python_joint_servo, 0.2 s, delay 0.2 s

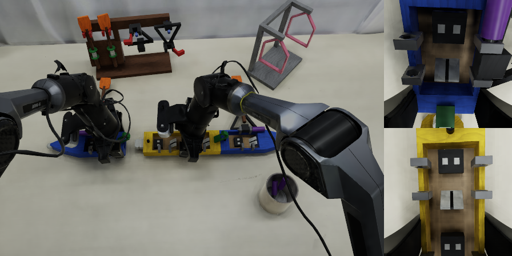R joints 36 132 -96 17 52 -66, 364 9 25, -1 27 -96, 100 2 -1, 58. L joints -11 120 -72 -16 45 -95, 363 172 26, 0 -19 -98, 100 3 0, 58. Camera -12 7 713, 52 -2 -85, -2 -100 2
right.servo_j([0.624, 2.302, -1.672, 0.300, 0.903, -1.153])
right.gripper.move(0.058)
left.servo_j([-0.198, 2.090, -1.253, -0.275, 0.779, -1.662])
left.gripper.move(0.058)

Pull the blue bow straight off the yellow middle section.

right.gripper.move(0.046)
left.servo_j([-0.194, 2.089, -1.252, -0.267, 0.781, -1.662])
left.gripper.move(0.046)
